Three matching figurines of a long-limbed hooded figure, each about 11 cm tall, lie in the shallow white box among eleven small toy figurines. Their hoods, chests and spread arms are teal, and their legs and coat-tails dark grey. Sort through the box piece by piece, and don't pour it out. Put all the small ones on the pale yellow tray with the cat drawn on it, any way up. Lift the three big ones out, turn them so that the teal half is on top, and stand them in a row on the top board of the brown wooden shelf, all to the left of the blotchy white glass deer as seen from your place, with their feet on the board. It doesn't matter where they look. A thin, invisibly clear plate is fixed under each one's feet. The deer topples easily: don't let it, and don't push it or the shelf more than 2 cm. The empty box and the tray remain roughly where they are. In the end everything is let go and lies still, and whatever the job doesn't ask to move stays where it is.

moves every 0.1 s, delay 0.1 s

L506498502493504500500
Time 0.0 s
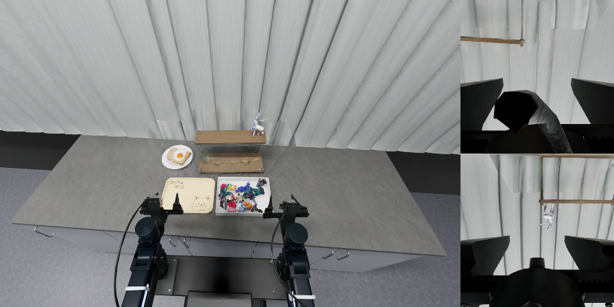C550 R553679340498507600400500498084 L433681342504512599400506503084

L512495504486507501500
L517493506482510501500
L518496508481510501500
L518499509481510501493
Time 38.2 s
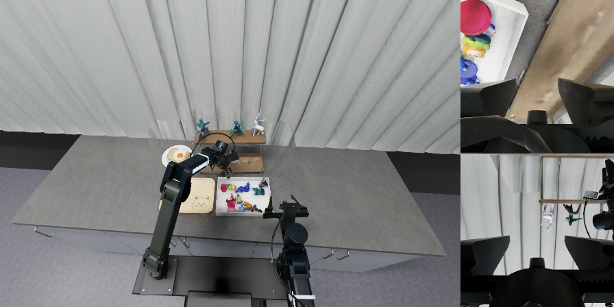C550 R553679340498507600400500498084 L495723402523592531464478591051

L509521476488514513505
L508520475488514513505
L504512483492509508500
L502511483493509507500
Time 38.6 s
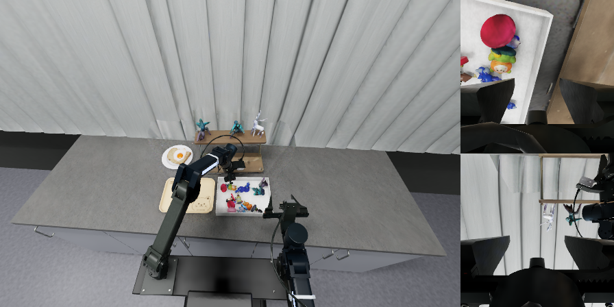C550 R553679340498507600400500498084 L499730394514598516482487597056

L502509484493509507500
L502510484493509508500
L502508486494506506500
L501506488495505504500
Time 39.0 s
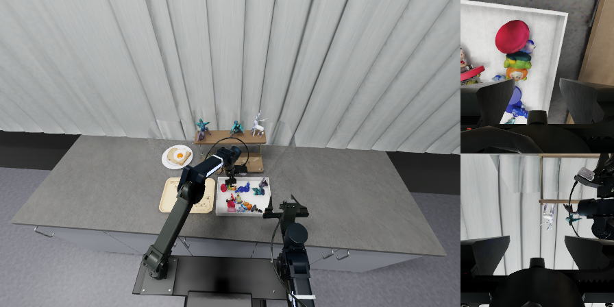C550 R553679340498507600400500498084 L501733390507599508492492599056

L499505490495505504500
L499505490495505504500
L500505488495505504500
L501505488496505504500
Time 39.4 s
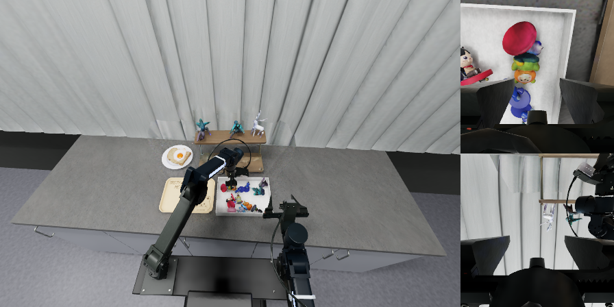C550 R553679340498507600400500498084 L501735388503600504497496600056

L501504489496505504500
L500504491496504503500
L499502493497502502500
L498501496
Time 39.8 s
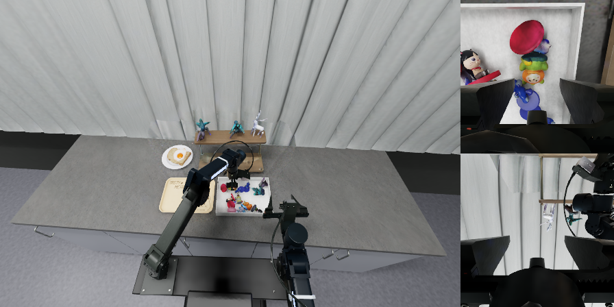C550 R553679340498507600400500498084 L501736386500600501502499600056

L499500497
L499501496
L499501496
L499501497
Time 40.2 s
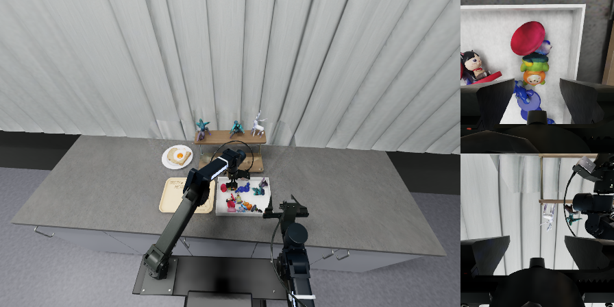C550 R553679340498507600400500498084 L501736386500600501502499600056

hold
hold
hold
L501511499
L501522500
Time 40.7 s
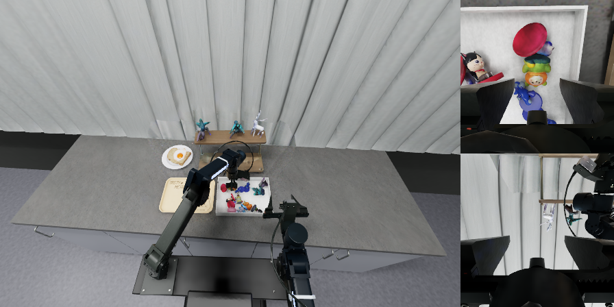C550 R553679340498507600400500498084 L501737385499600500502500600056

L501525500
L501521500
L501514502
L501510502
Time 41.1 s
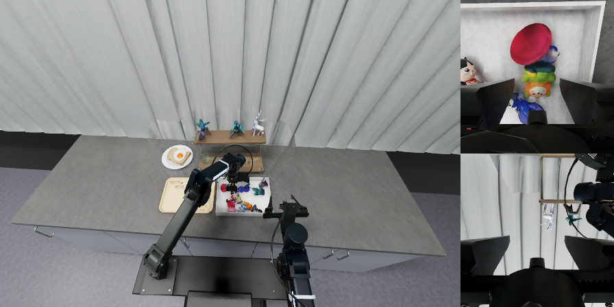C550 R553679340498507600400500498084 L501745385499600500502500600056

L500506501500500499460
L500503501500500499460
L500501501500500499460
L500501501500500500461
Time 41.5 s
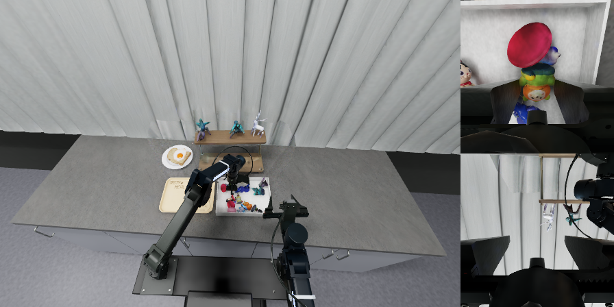C550 R553679340498507600400500498084 L501746385500600500503500600039

L500501501500500500461
L500501501500500500461
L499490501
L499479500
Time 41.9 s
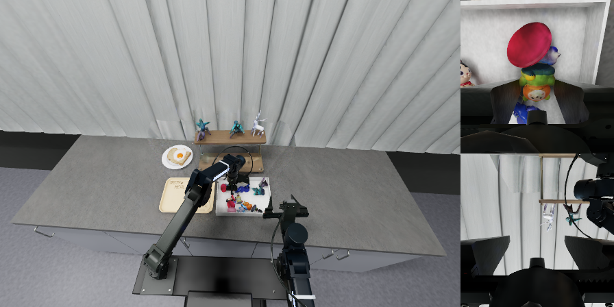C550 R553679340498507600400500498084 L501746385499600500503500600039

L494466500
L491455502
L493468502
L496487500
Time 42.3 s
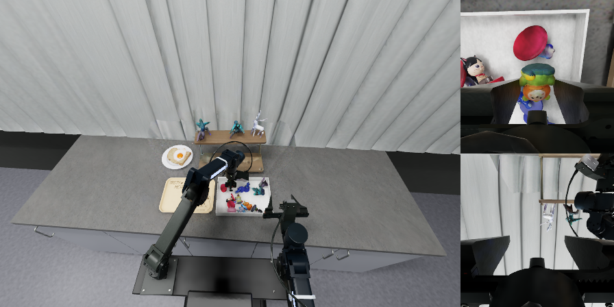C550 R553679340498507600400500498084 L499734386500600501503499600039

L498497499
L500498499
L501498499
L501498499
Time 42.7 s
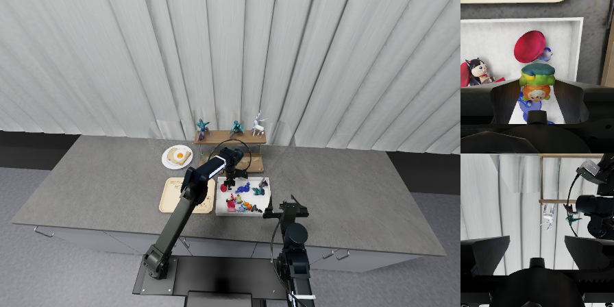C550 R553679340498507600400500498084 L498734385500600500503500600039

L501498499
L501498500
hold
hold
hold
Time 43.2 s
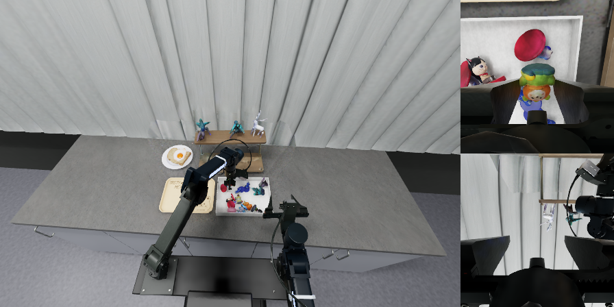C550 R553679340498507600400500498084 L499734385500600500503500600039

hold
L484500501500502499490
L470501503500504499490
L464498508502505498490
L463496511503505498490
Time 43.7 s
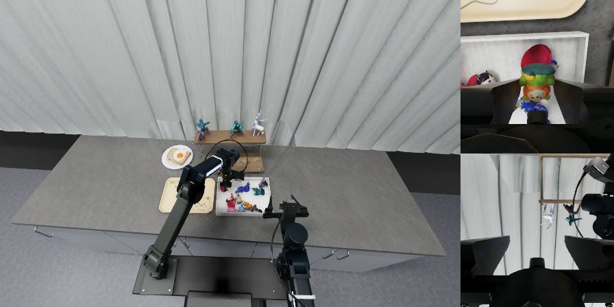C550 R553679340498507600400500498084 L489735385500600498506502600039

L465497508503507498490
L466498506502508498490
L465498506502507498490
L465497506502507498490
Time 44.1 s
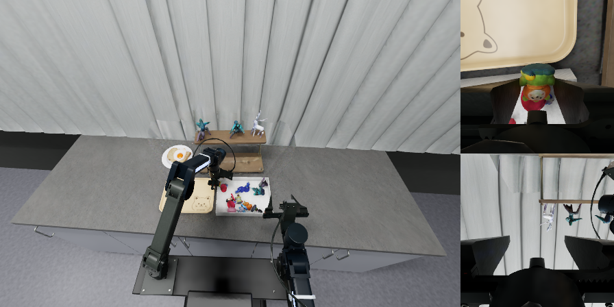C550 R553679340498507600400500498084 L475735386501600500514500599039

L464497506501507498490
L464498506501507498490
L464498505501508498490
L464498505502508498490
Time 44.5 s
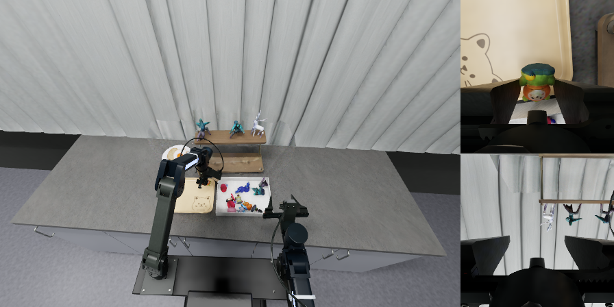C550 R553679340498507600400500498084 L460735387502600500521500598039

L464500505502508498490
L465502505502508498490
L469503504501507498490
L480501504501505499490
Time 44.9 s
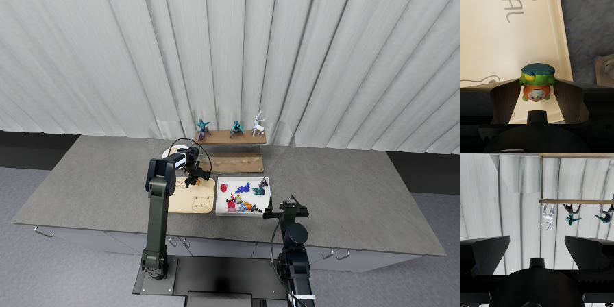C550 R553679340498507600400500498084 L446736389504600501529498596039

L489507502501504499490
L495513501500503499490
L495516500
L494514500
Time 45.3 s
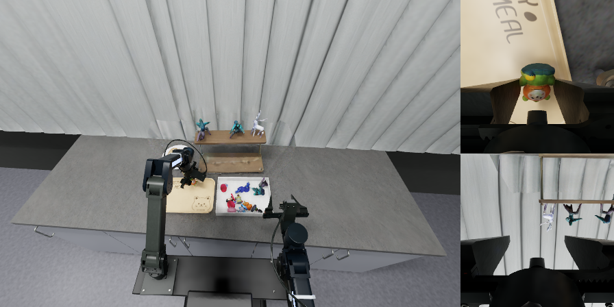C550 R553679340498507600400500498084 L443740389504600501532498595039

L496510500
L497509500
L497509499
L497509499
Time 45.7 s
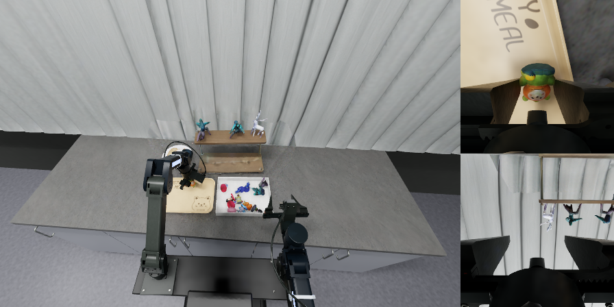C550 R553679340498507600400500498084 L441743390504600501532497595039

L497509499
L498507499
L498504499500501499514
L499502499500501499513
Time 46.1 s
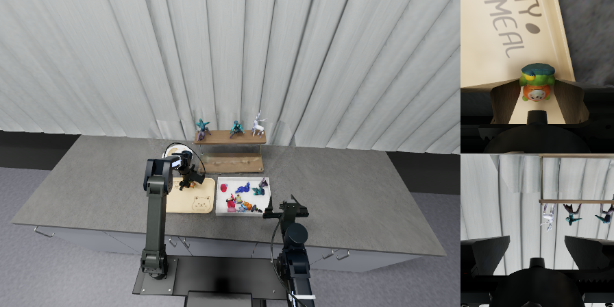C550 R553679340498507600400500498084 L440745390504600502532497595040

L500501499500500499511
hold
hold
hold
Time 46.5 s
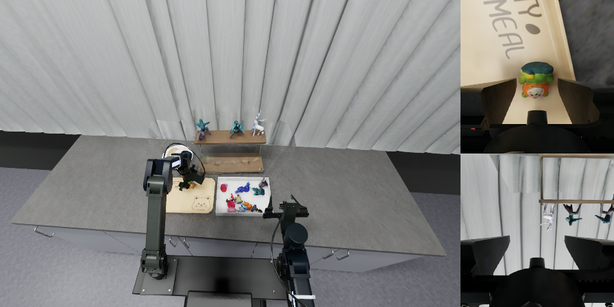C550 R553679340498507600400500498084 L440745390505600502533497594051

hold
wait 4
L501486500
L501471499
L508466498500497500500
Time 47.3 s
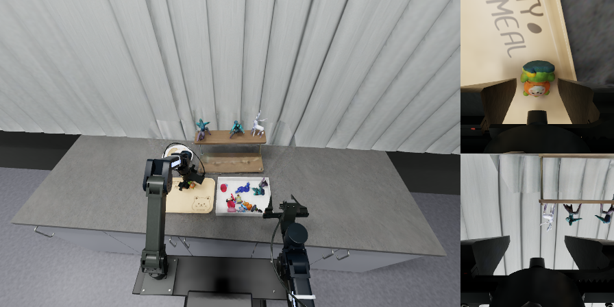C550 R553679340498507600400500498084 L440741389505600501533497595051

L514469498500492501500
L523481496499486501500
L527489495499482501500
L531494495499481501506
